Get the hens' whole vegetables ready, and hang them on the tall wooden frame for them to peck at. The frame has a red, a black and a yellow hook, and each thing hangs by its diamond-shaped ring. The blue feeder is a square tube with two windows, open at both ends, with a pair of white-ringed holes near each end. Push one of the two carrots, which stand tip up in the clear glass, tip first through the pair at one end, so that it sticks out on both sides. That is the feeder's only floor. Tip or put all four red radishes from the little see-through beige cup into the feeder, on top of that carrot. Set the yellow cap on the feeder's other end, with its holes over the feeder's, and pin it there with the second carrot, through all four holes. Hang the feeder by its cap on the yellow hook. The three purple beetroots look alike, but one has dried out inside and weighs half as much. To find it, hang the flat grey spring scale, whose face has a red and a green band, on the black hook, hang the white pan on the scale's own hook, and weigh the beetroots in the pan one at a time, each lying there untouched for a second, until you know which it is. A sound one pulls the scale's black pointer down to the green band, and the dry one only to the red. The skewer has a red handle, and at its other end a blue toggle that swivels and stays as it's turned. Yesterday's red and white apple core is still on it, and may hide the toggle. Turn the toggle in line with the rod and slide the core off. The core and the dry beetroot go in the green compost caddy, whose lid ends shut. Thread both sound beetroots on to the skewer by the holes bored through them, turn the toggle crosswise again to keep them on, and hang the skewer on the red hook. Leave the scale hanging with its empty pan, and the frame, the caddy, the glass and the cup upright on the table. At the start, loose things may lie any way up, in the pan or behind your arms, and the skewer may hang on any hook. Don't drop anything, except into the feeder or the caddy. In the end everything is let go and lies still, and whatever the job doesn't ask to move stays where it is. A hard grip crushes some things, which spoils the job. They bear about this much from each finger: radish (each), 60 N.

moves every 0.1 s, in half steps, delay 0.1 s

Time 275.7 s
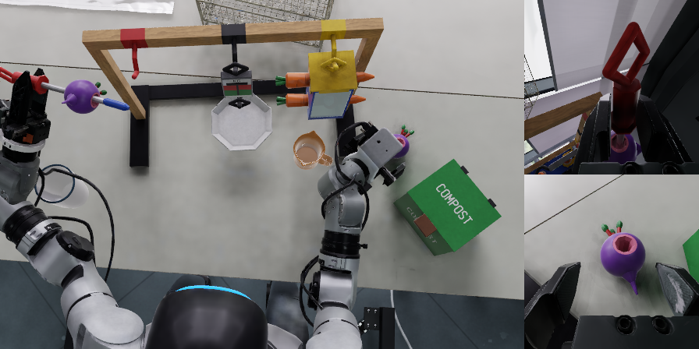C576 R561724322566553553562501422072e529702254 L419656331536438570470422446018e423686266

R519508504
R519506506
R521506506
R521506504
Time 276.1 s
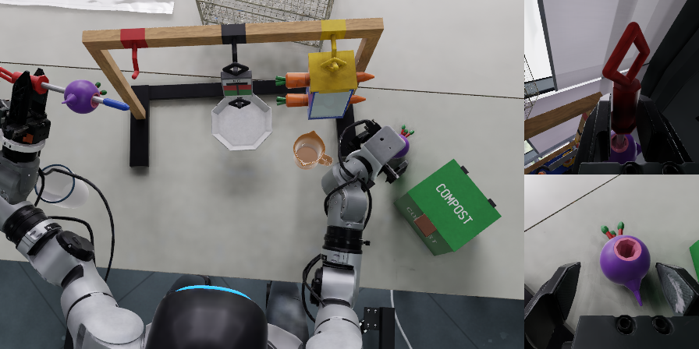C576 R563726324566554552562500422072e530700256 L419656331536438570470422446018e423686266

R519506504
R519506504
R514502503
R512500499
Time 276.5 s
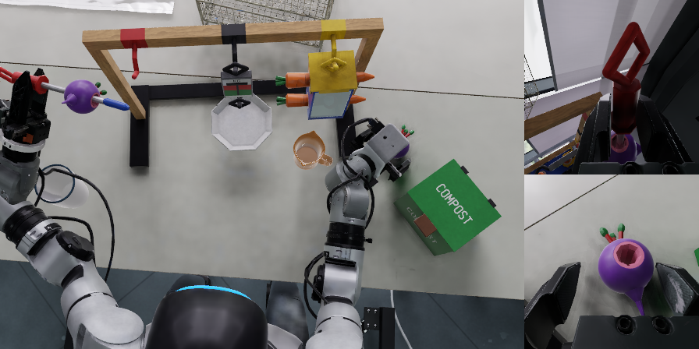C576 R564728325566554552562500421072e530700257 L419656331536438570470422446018e423686266

R510496499
R510496499
R510496497500502496460
R510496497500502496460
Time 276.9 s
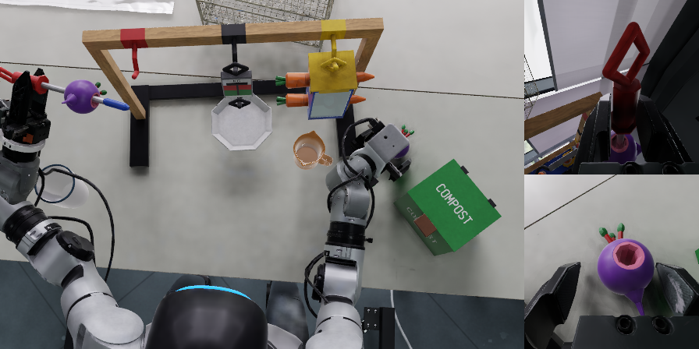C576 R565728325566554552562500421065e530699257 L419656331536438570470422446018e423686266

R506498499500500498460
R504498500500500498460
R502500500500500498460
R502498500500500500460
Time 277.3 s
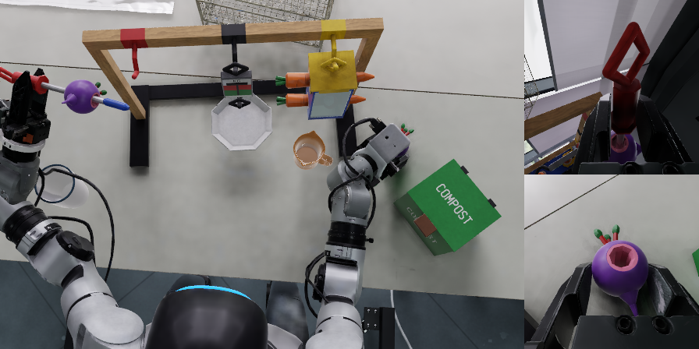C576 R565728325567553552562499421047e531699257 L419656331536438570470422446018e423686266

hold
hold
hold
hold
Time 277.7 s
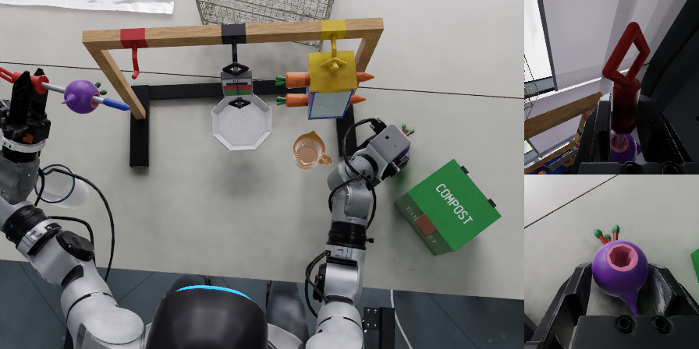C576 R566728325567553552562499421047e531699257 L419656331536438570470422446018e423686266

R500492500
R498484500
R496472498502498500490
R494464497504496498490
R489456495510488495490
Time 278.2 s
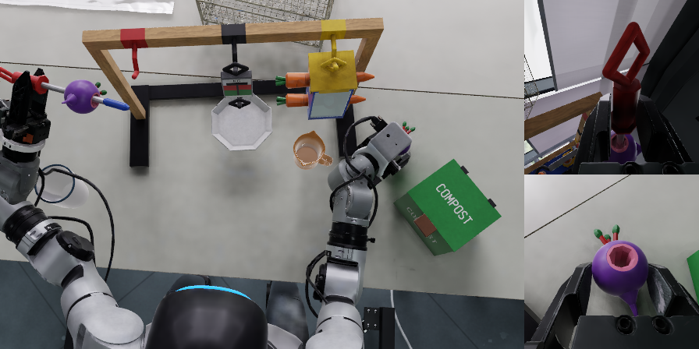C576 R565724325567552553562500422047e531700256 L419656331536438570470422446018e423686266

R485454493511482493490
R477450492517474490490
R469450493521470488490
R463450490525466487490
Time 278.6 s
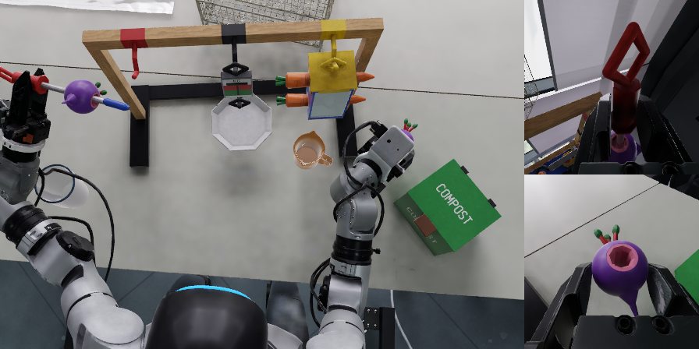C576 R564716323563545563570502429047e533702251 L419656331536438570470422446018e423686266

R461448488525464487490
R458446484527462487490
R456448484527462487490
R458450482529462487490
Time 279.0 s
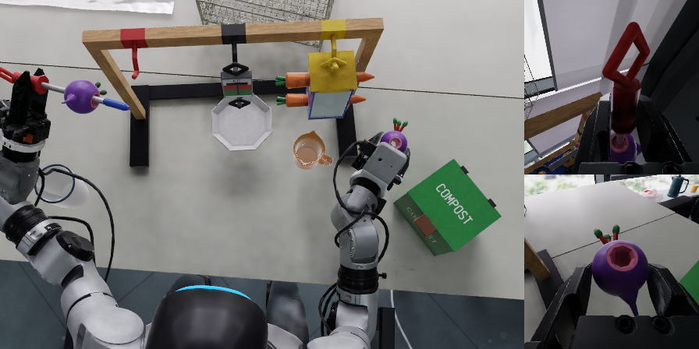C576 R558708321551529581584503446047e537705241 L419656331536438570470422446018e423686266

R458448480529464487490
R461450476529466487490
R461450476531466487490
R463452474531466487490
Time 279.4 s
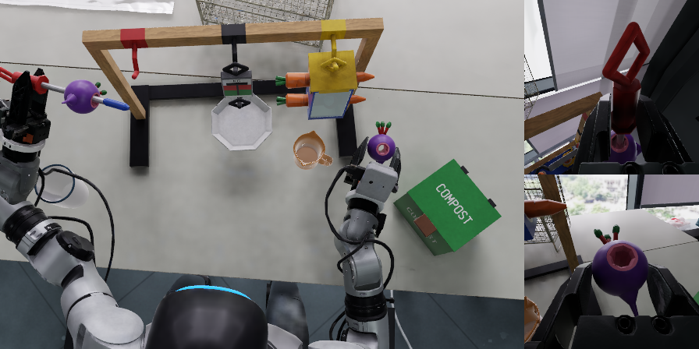C576 R550701317532513594595503468047e541705231 L419656331536438570470422446018e423686266

R463452472531466487490
R465452469531466487490
R464454467531468485490
R464456465531468485490
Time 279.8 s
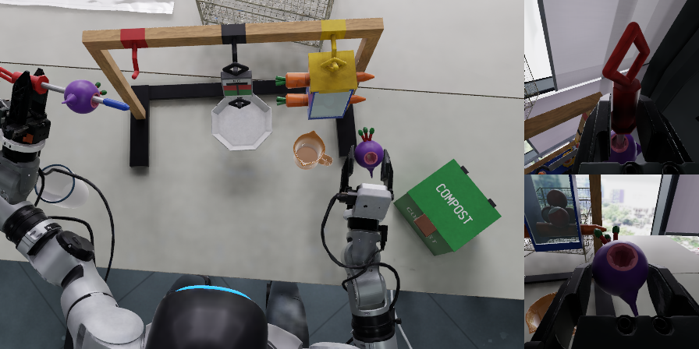C576 R543694313510494599600500490047e544703223 L419656331536438570470422446018e423686266

R462458466531468485490
R464460465529468485490
R466468465527468485490
R466470463527470485490 L505498491502502500490
